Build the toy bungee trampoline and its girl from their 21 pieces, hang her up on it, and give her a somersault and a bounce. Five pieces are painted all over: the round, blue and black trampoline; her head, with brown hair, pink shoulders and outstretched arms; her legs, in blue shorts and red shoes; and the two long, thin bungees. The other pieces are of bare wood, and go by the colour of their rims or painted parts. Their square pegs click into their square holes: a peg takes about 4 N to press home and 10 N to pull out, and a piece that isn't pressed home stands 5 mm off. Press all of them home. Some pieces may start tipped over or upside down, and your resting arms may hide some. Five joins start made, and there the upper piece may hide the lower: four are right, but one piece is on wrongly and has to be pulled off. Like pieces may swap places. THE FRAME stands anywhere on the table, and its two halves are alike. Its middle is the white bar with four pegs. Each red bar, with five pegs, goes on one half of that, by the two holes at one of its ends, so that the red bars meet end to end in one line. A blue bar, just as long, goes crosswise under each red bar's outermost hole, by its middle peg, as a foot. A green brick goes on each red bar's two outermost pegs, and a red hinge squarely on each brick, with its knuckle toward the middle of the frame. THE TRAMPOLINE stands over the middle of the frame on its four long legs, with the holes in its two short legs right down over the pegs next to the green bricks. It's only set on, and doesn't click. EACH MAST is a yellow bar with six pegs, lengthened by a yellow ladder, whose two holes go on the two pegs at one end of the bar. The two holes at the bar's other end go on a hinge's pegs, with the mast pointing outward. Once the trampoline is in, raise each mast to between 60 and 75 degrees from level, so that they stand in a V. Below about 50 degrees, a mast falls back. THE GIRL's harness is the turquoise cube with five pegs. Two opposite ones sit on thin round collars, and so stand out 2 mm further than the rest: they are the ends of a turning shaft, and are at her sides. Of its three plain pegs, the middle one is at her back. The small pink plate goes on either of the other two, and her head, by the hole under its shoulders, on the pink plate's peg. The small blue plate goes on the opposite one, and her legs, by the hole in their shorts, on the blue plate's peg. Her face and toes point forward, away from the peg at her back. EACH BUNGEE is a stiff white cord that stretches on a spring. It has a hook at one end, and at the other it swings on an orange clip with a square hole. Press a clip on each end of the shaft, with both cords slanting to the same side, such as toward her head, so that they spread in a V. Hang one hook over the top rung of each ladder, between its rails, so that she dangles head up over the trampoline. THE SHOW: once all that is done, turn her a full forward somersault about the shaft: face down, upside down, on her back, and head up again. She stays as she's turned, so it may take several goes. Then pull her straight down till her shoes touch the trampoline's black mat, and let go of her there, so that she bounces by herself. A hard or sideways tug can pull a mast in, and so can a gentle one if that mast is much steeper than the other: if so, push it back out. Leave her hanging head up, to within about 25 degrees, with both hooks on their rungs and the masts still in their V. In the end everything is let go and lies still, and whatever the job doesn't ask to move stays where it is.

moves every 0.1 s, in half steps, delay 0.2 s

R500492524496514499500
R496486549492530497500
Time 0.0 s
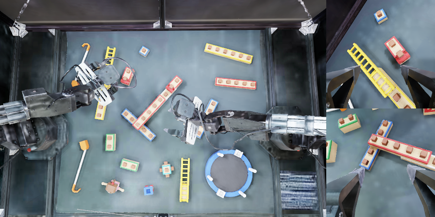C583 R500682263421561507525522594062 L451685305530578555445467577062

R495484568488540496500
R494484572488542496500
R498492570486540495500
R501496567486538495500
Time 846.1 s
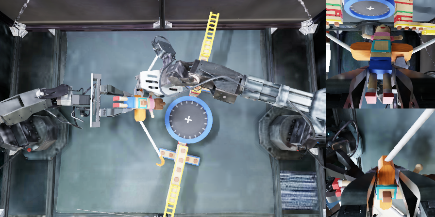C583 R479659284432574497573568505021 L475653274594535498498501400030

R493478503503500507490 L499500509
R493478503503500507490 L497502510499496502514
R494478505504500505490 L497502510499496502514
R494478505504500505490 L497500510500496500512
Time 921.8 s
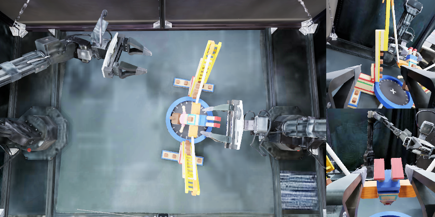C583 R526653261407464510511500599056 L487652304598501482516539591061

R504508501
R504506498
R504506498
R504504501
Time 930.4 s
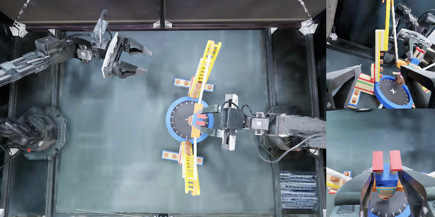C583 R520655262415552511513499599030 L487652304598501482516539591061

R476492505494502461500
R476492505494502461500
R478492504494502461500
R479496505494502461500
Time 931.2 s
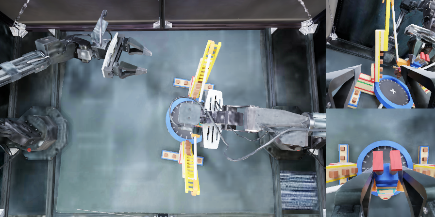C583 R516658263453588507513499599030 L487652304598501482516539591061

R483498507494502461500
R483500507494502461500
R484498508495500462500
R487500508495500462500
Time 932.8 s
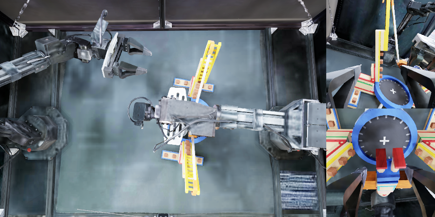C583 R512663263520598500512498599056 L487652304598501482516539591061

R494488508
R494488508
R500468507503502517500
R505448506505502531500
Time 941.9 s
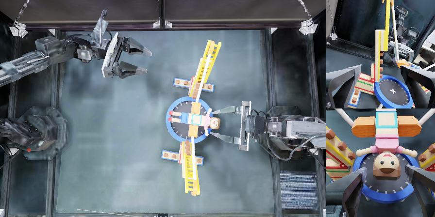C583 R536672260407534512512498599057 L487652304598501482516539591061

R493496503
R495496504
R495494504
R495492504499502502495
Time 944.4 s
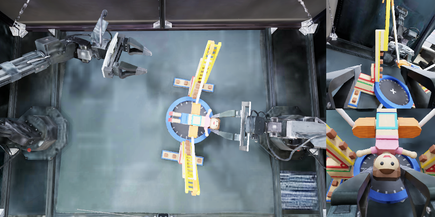C583 R536671259407534511511498599035 L487652304598501482516539591061

R495494506
R495494506
R494494505
R494494505
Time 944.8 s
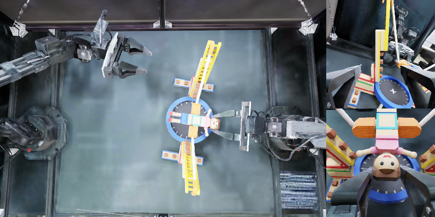C583 R536671259407534511511498599035 L487652304598501482516539591061

R494494505
R495494504
R495494504
R495494504
R494494505
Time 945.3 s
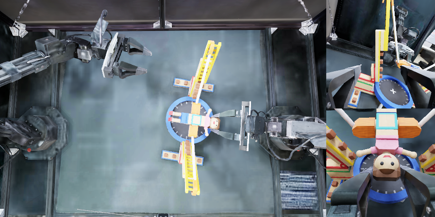C583 R536671260407534511512498599035 L487652304598501482516539591061

R495496504
R495494504
R495494504
R495494504
R494494505
R495496504
R495494504
R495494504
R494494505
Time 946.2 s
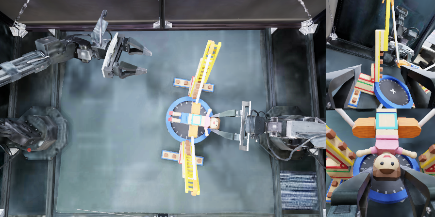C583 R536671260407534511511498599035 L487652304598501482516539591061

R494494505
R498488503498502489500
R500482503495502476500
R503474502494504468500
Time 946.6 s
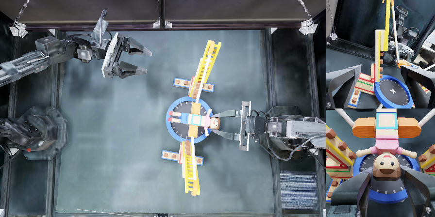C583 R536671260407535511511498599035 L487652304598501482516539591061

R502470504494504464500
R503470507497504460500
R503470507499502457500
R499466502496502458500
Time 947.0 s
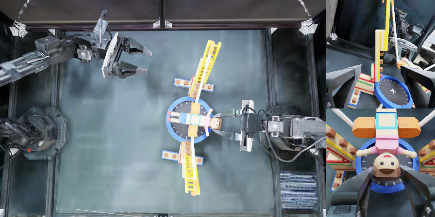C583 R537669260416553510512499599035 L487652304598501482516539591061

R497470500495502459500
R497470500495500459500
R494468501493500458500
R493468503493502458500
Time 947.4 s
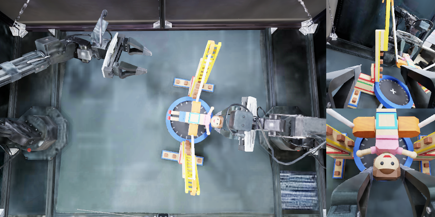C583 R538664260433573510513498599035 L487652304598501482516539591061

R491468506495502459500
R491470506495502459500
R488468506495502459500
R487470508495502459500
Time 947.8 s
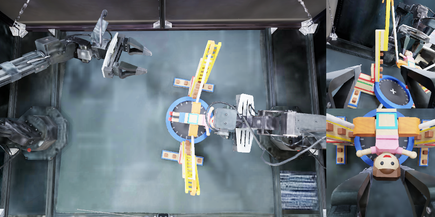C583 R537660260455589507512498599035 L487652304598501482516539591061

R485470507495502459500
R485470507495502459500
R484470508495502459500
R484472508495502459500
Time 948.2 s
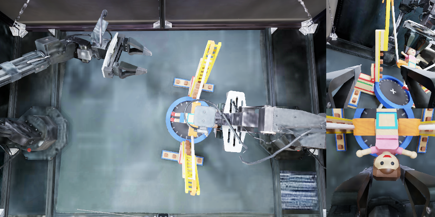C583 R535656260479598504512498599035 L487652304598501482516539591061

R483472507495502459500
R481474509495502459500
R481474509495502459500
R489480509498502476500
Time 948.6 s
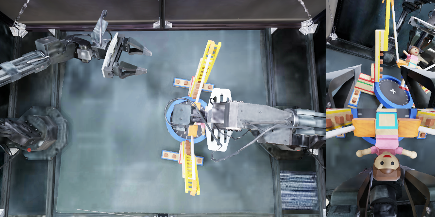C583 R532653260506600501512498599035 L487652304598501482516539591061

R497486508500502490500
R498486506
R500488507
R500490507499502502523
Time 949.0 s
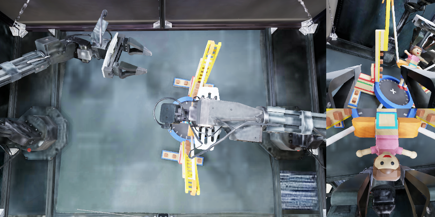C583 R530651260521598499512498599035 L487652304598501482516539591061

R501490506499502502523
R501490506500502503513
R501490506
R501490506
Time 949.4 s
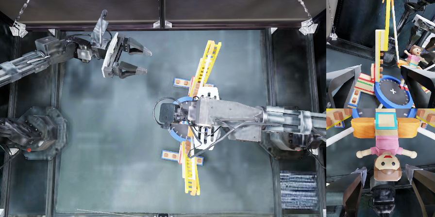C583 R530651260521598499512498599057 L487652304598501482516539591061

R501490506
R501490506
R501490506
R501490506
R501490506
R501490506
R501490506
R501492506
R502492504
R502494501
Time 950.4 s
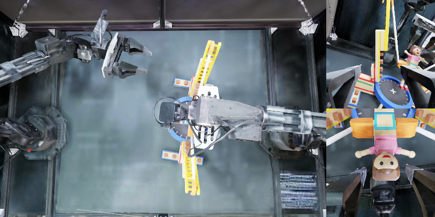C583 R530651261521598499513498599057 L487652304598501482516539591061

R500494500
R502496501
hold
R503496500
R503496500
R503496500
R503496500
R503496500
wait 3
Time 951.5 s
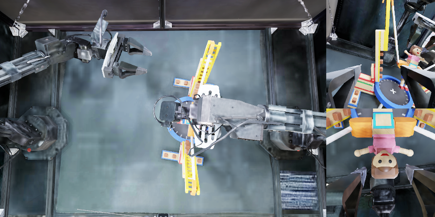C583 R530650261520598499513498599057 L487652304598501482516539591061

hold
R508500499502500514500
R517498497503500530500
R520502497505500541500
R517508497505500544500
R511526498505500541500
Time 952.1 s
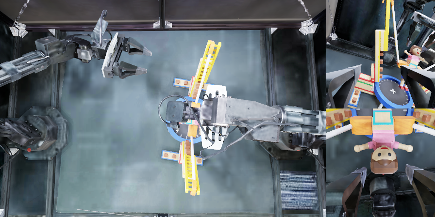C583 R532649261508600501513498599057 L487652304598501482516539591061

R508538499505500541500
R510552497505500541500
R511560498505500541500
R514568498505500541500
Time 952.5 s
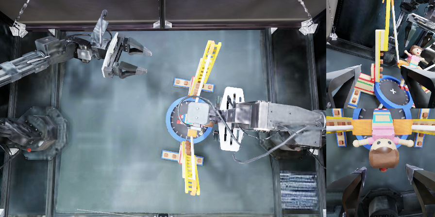C583 R535652261481598504513498599057 L487652304598501482516539591061

R517574497505500541500
R517574497505500541500
R514574495505500541500
R508566496505500541500
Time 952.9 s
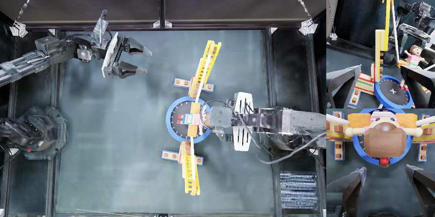C583 R538661261455589507513498599057 L487652304598501482516539591061

R505558496503500540500
R495540496503500540500
R490528497503500540500
R480510498503498540500
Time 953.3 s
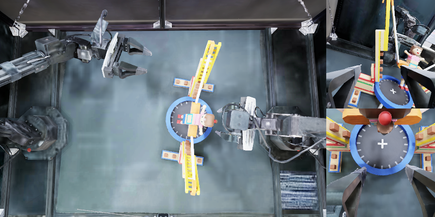C583 R540669261435575510513498599057 L487652304598501482516539591061

R474496496503498540500
R467492498503498540500
R464492499505498538500
R464508501503500534500
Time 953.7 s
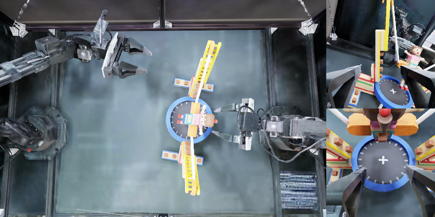C583 R536668261415552512513498599057 L487652304598501482516539591061

R465524504500502530500
R469538505500504524500
R474544501501502523500
R478546499500500520500
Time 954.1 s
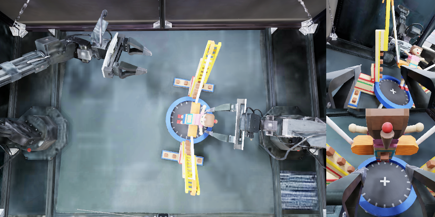C583 R530667261405530513512498599057 L487652304598501482516539591061

R481542496500498520500
R482526497502498524500
R482514497502498528500
R487510498500498530500
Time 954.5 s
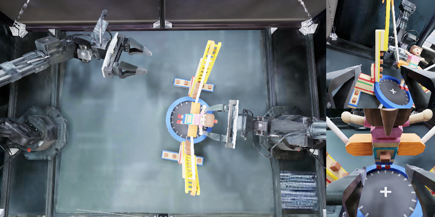C583 R525671262402515513513498599057 L487652304598501482516539591061

R487512498500498530500
R487512498502498531500
R487514501501498533500
R483512500500500520500
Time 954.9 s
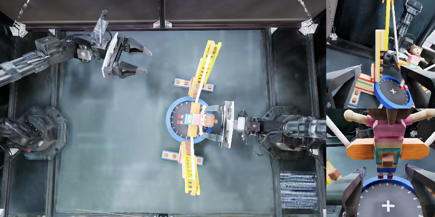C583 R522671262401495512512498599057 L487652304598501482516539591061

R480510503499500509500
R478508499
R483508500
R484512498
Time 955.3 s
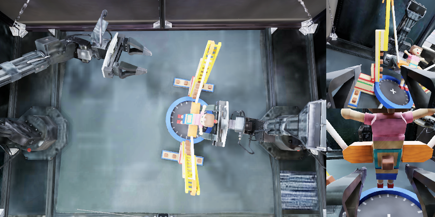C583 R518670262403481512513498599057 L487652304598501482516539591061

R486512499
R486510499
R486510499
R491510499
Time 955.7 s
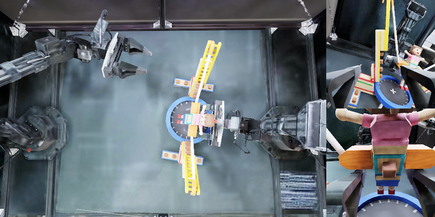C583 R515670263403481512513498599057 L487652304598501482516539591061

R497510498
R501510498
R501510498
R502510497
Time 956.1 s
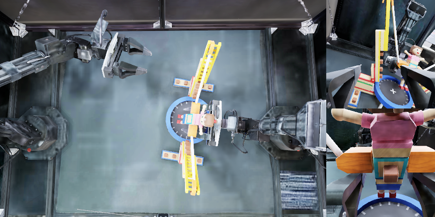C583 R513670263402481512512498599057 L487652304598501482516539591061

R504510498
R502510497
R502510497
R502510497
R502510497
R502510497
R503510500
R503508500
R503504500
R502504497
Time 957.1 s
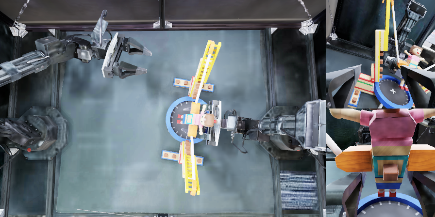C583 R513670263402482512512499599057 L487652304598501482516539591061

R502504497
R503504500
R501504498
R501504498
R502504497
R501504498
R501504498
R501504498
R501504498
R501504498
R503504500
R503504500
R503504500
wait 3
R502502497500500497495
R502502497498500499495
R502502497500500500494
